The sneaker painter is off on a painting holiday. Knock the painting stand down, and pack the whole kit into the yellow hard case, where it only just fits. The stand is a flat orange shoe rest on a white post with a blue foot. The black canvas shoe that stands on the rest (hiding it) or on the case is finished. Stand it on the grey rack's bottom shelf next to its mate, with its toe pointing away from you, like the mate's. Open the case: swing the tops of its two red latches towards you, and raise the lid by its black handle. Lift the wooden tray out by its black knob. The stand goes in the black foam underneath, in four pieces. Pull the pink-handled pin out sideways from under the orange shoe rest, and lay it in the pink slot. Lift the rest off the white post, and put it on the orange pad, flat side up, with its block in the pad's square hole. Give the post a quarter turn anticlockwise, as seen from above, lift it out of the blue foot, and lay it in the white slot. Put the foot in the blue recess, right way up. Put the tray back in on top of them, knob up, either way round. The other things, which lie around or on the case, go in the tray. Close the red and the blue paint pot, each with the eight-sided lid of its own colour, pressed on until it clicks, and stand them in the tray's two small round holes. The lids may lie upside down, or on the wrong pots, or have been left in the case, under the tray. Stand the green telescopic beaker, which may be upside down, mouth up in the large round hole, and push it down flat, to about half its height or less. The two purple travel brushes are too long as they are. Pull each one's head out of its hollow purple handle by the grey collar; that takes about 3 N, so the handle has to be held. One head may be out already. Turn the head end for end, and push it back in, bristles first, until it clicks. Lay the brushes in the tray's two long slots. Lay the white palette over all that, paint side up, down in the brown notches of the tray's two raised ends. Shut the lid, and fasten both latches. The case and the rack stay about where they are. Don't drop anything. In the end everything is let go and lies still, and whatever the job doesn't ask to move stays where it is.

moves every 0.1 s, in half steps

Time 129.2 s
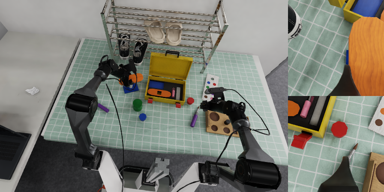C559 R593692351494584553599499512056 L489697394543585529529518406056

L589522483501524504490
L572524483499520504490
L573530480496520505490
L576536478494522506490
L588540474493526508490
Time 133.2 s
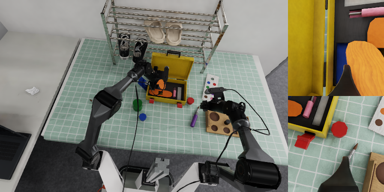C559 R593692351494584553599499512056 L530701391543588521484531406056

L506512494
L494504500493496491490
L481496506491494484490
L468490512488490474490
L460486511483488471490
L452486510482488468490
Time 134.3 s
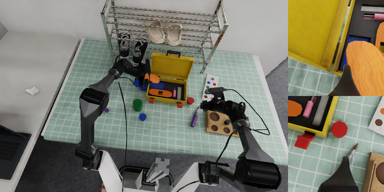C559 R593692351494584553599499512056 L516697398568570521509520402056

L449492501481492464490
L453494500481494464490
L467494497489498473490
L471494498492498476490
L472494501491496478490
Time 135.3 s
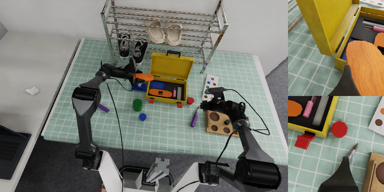C559 R593692351494584553599499512056 L505697399584551520521503402056

L477492505495496485490
L475492506495496483490
L481490506496496488490
L486490503499498491490
L489490502
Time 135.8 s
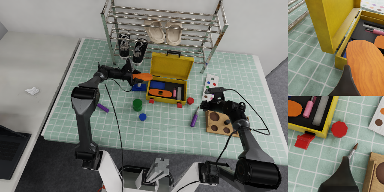C559 R593692351494584553599499512056 L503697399586546521524500403056

L490490503
L490488503
L490488503
L492490504
L494490504
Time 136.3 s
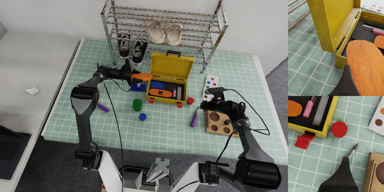C559 R593692351494584553599499512056 L502697399587545521524499403056

L497490503
L499492502
L501492503
L501492503
L501492503
L501492503
L502494501
L502494501
L501494503
L501494503
L502494501
L502496501
L502496501
L502496501
L500496500
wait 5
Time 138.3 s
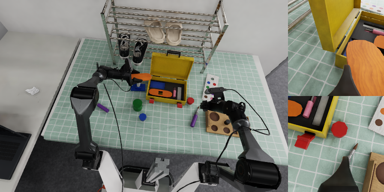C559 R593692351494584553599499512056 L501697399587545521524498403056

L500498500500500500521
L500498500500500500521
L500498500500500500518
L501506498
L499512497
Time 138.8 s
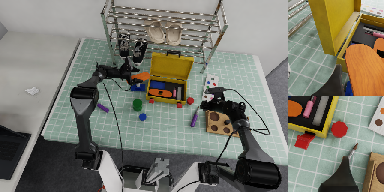C559 R593692351494584553599499512056 L502695400587544521524499403075

L499512497
L499510497
L499510497
L499510497
L501506498497500509500
L501504498493500519500
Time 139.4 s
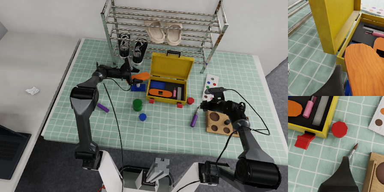C559 R593692351494584553599499512056 L501696399587546520524498403075

L498498499491500531500
L496490501494500540500
L492484497495500545500
L487482495494498547500
L482484496493498549500
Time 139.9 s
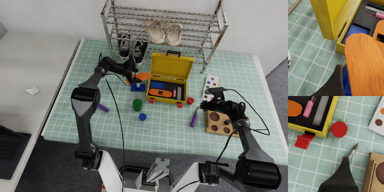C559 R593692351494584553599499512056 L499695399571569516524498403075

L481484493493498549500
L484486492494500540500
L487488493494500534500
L493490495497500520500
L498496499499500510500
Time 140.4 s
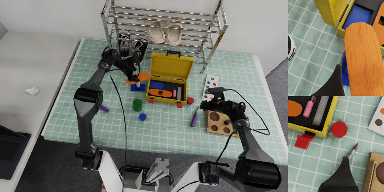C559 R593692351494584553599499512056 L496692398553584513524500403075

hold
L504502501
L504502501
L503502503
L503502503
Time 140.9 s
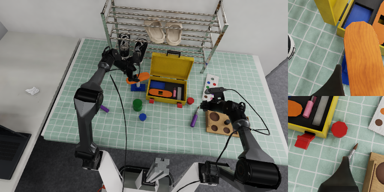C559 R593692351494584553599499512056 L496692398553584513524500403075

hold
hold
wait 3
L504512501500494500500
L508520503500488500500
L508526501500484500500
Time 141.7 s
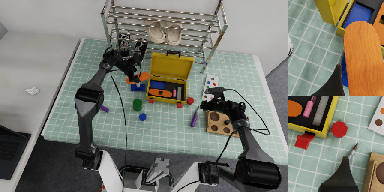C559 R593692351494584553599499512056 L497694398552585513526498404075

L505522504503486499500
L502514505504486499500
L502506505504488499500
L505504504504488499500
L505506504504488499500
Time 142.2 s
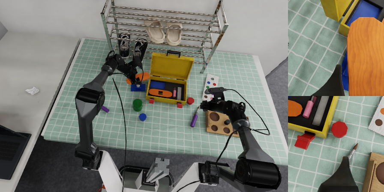C559 R593692351494584553599499512056 L499699398550585516533498406075

L503504503504490499500
L499498502504494499500
L497492501
L497490503
L497490503
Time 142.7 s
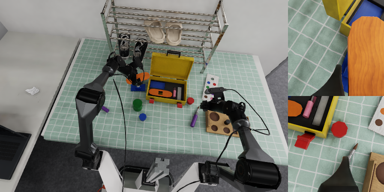C559 R593692351494584553599499512056 L499700398550585518536499407075

L497490501504498499460
L497494501503498499460
L497496501503498499460
L499498502500500500460
L499498502500500500460
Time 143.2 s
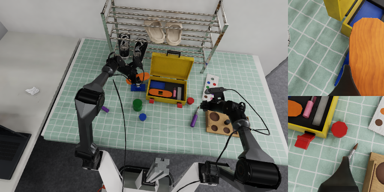C559 R593692351494584553599499512056 L499700398550585519537500407056

L500498500500500500460
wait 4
L500492500503500499490
L500484500
L500478500505500498490
L500476500
L500476500505500498490
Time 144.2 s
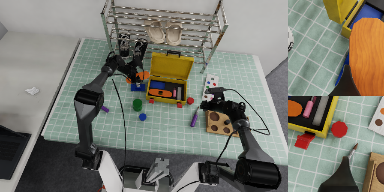C559 R593692351494584553599499512056 L499697398550584521537502407056

L500476500505500498490
L500474500505500498490
L500474500505500498490
L500482500
L500488500
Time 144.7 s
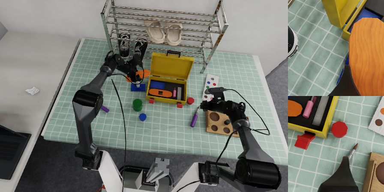C559 R593692351494584553599499512056 L499693398551583524537504407056

L500494500
L499494502
L500494500
L500496500
L500496500
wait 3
L515480495502506501490
L527462489503512503490
L549480482506520506490
L569508474509526512490
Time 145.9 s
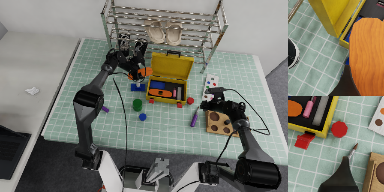C559 R593692351494584553599499512056 L504688397552582523531507405055

L566528475507526511490
L568544478509528512490
L567556484509528512490
L567558486510526512490
L569558485510526512490
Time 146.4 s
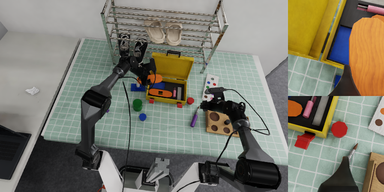C559 R593692351494584553599499512056 L518694391551585517511513401055

L571558485511528510490
L569556486511526510490
L564554487511526510490
L557550489509522510490
L550546490509520510490
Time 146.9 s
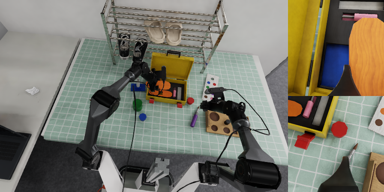C559 R593692351494584553599499512056 L531702387549587513493518402055

L541540493508516507490
L534534495506514506490
L520534499504508506490
L508536501502506505490
L501536503501504504490
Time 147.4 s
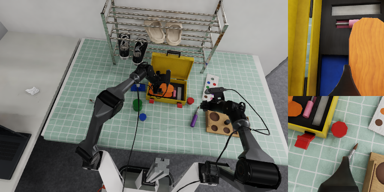C559 R593692351494584553599499512056 L535706385547587511485520403055

L499538502500502506490
L499540502498502506490
L499540502498502506490
L500536500
L500528500
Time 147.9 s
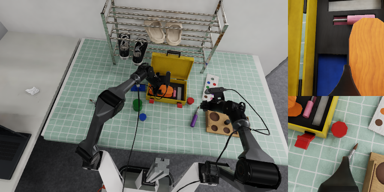C559 R593692351494584553599499512056 L535710385546588510484519403055

L499522502
L499522502
L500522500
L500522500
L500518500
L499514497
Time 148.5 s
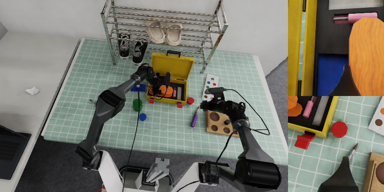C559 R593692351494584553599499512056 L535711386545589510484519403055

L499508497
hold
hold
hold
L501508498
L501514496497500501490
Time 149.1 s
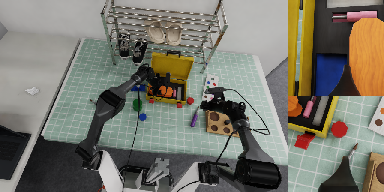C559 R593692351494584553599499512056 L535713385545589510483519403055

L501518496497500503490
L501518496
L501518496497500503490
L501516498
L500510500
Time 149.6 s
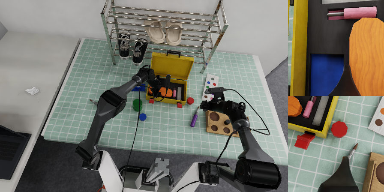C559 R593692351494584553599499512056 L535716385543590508482517403055

L500508500
L500508489496500505490
L499508478493500508490
L499508480493500508490
L499508480492500506490
L507506486496500501490
L513506488
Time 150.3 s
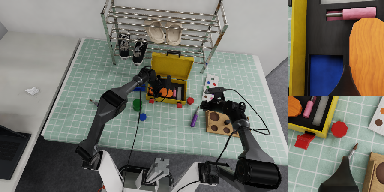C559 R593692351494584553599499512056 L536716384542591509482517403055

L517506489497500497490
L515502493
L513502494
L513502492
L508504494
L504508495496500499490
L502510494
L500512494496500501490
L500512494
L500510494494498500490
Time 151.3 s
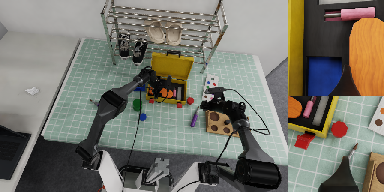C559 R593692351494584553599499512056 L536717383541591508482517403055

L500508494494498500490
L502508494
L500508494
L500508494
L502506494
L502504494
L502504494
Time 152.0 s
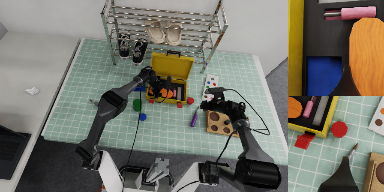C559 R593692351494584553599499512056 L536717384542591508482517403055

L501504496
L501504496
L501502496
L501502496
L501502496
L501502496
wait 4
L500502500495502496490
L499502502488502492490
L499502504481502487490
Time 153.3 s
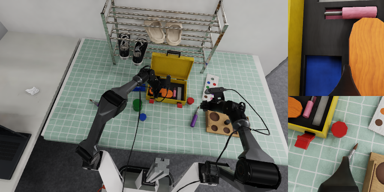C559 R593692351494584553599499512056 L536718384544590504484512402055

L497502508478504484490
L495500507480504484490
L495496509482502485490
L495494507491502488490
L495492509498502493490
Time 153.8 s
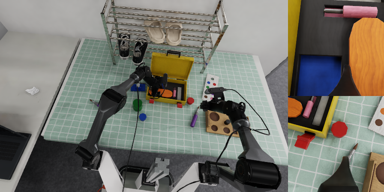C559 R593692351494584553599499512056 L535720384552585492485500401055

L495490507503502497514
L495488507504502499509
L495488509504502499507
L494490506
L494490504
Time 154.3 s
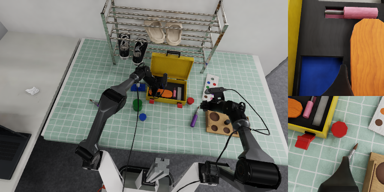C559 R593692351494584553599499512056 L536720384553585491484500401064

L496492505
L494470506505500498500
L493448508508500496500
L469422514507492498500
L447402523506484500500
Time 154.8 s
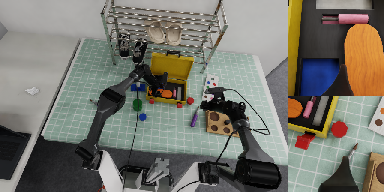C559 R593692351494584553599499512056 L535713384553584491483501402064

L422398534504472501500
L402404541501464503500
L400430541501462503477
L405450540501462503477
L414464537501466503488
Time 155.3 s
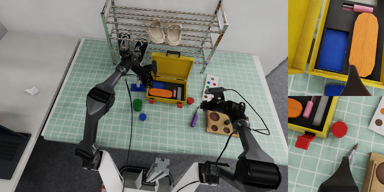C559 R593692351494584553599499512056 L518698390553585501503500400042

L419484537501466503500
L424496534503468503500
L433504533503470503500
L443504535506474502500
L457500531506480500500
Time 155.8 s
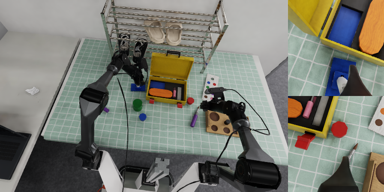C559 R593692351494584553599499512056 L505699393551586507518497402042

L462498529508482501500
L467496526508484501500
L470494525508484501500
L472494524508486501500
L473496522506486500500
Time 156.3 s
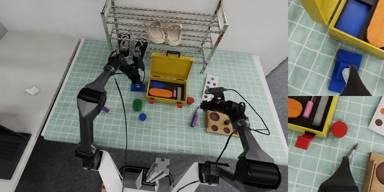C559 R593692351494584553599499512056 L501700395550586510524497403042

L473496522506486502500
L471500521506486502500
L474500520506488502500
L476500519506490502500
L479500518506490502500
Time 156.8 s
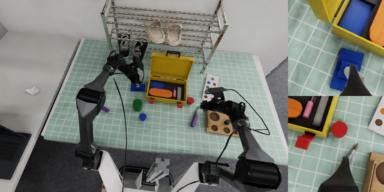C559 R593692351494584553599499512056 L500699395550586512526498404042

L481500519506490502500
L481500519504490501500
L481500519504490501500
L484500515504492501500
L495498509
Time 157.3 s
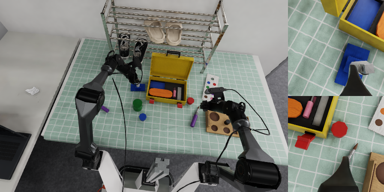C559 R593692351494584553599499512056 L497700397548586514530499405042

L503496503
L504494499
L504494499
L503496499
L502496501
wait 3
L506512502500496500500
L509524503500492500500
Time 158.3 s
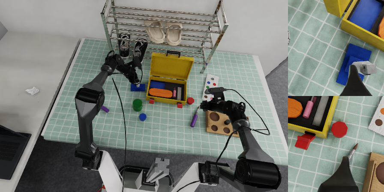C559 R593692351494584553599499512056 L497700398548586516532500405042

L512530502501488498500
L513532498500490500500
L511524498500492500500
L511516498499494497500
L511518498499494497500
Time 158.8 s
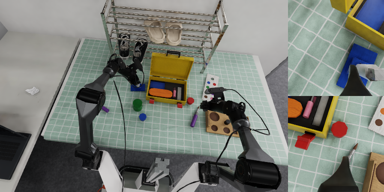C559 R593692351494584553599499512056 L498705399547586520538501407042

L511520498498494499500
L513520498499492497500
L511518498499492497500
L510516497
L508510494
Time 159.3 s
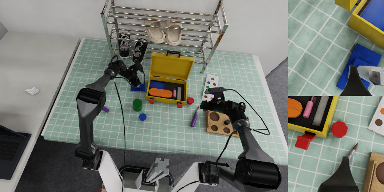C559 R593692351494584553599499512056 L498707399545586523542502409042

L508506494
L508504494
L510504495496500499460
L510504495496500499460
L508502496498500499474
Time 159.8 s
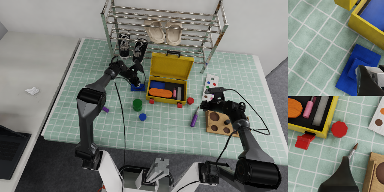C559 R593692351494584553599499512056 L498708399545586523543501410020

L505502498498502499481
L505502498498502499481
L505502498498502499481
L505502498
L505502498
L503502499
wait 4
L500500500500490500490
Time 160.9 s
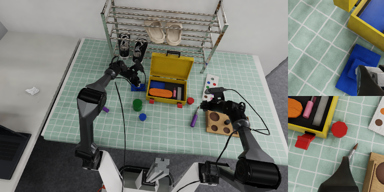C559 R593692351494584553599499512056 L499708399546586522543501410020

L497500501500482500490
L498500499500468500490
L496502501500458500490
L493502502500452500490
L493500502500450500490
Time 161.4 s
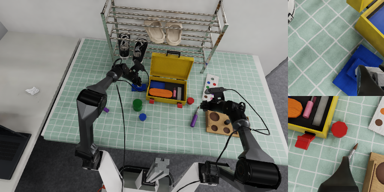C559 R593692351494584553599499512056 L500708399540586531563499422020

L491500501502448501490
L491500501502448501490
L491500501502448501490
L491500501502450501490
L489502500500450500490
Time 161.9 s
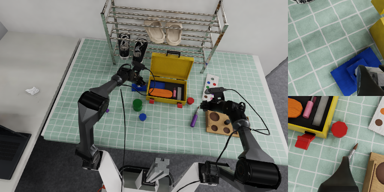C559 R593692351494584553599499512056 L500708400528586542584500446020

L489502500500450500490
L489502500500450500490
L489502500502450501490
L489502500501450503490
L489502502499450502490
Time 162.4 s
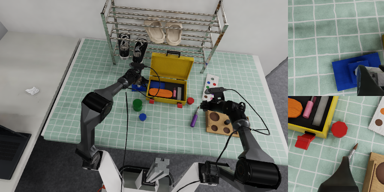C559 R593692351494584553599499512056 L499708400510586549598499481020

L489502502499456502490
L489502502501462503490
L489502502501478503490
L490502503501490503490
L490502503
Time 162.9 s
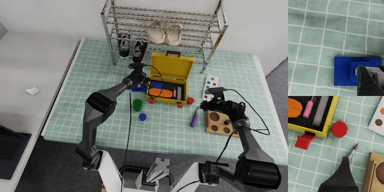C559 R593692351494584553599499512056 L498708400501587550600499500020

L492502504
L490502503
L490502503
L492502504
L493502502
L493502502
L493502502
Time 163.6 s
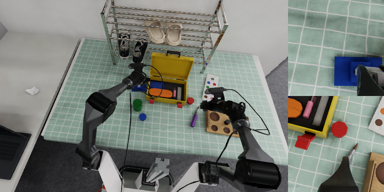C559 R593692351494584553599499512056 L498708400500586550600499500020

L493502502
L495500502
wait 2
L500490500502500501490
L500480500505500498490
L500470500506500496490
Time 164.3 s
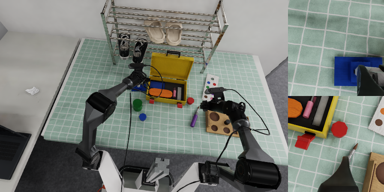C559 R593692351494584553599499512056 L498708400500586551600500500020

L502462501508500494490
L504454501509500493490
L505448504509500493490
L505456504509500493490
L505464504506500494490
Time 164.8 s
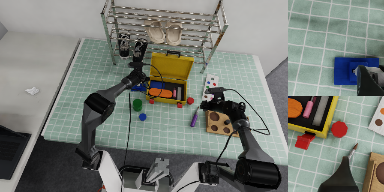C559 R593692351494584553599499512056 L498704400500585552600500500020

L505468504506500494490
L505472504506500494490
L507472505506500494490
L507472505506500494490
L505476504506500496490
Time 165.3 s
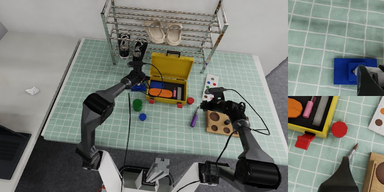C559 R593692351494584553599499512056 L498702400501584554600499500020

L505484504
L505492504
L505496504
L503496503
L503496503
L504498501
hold
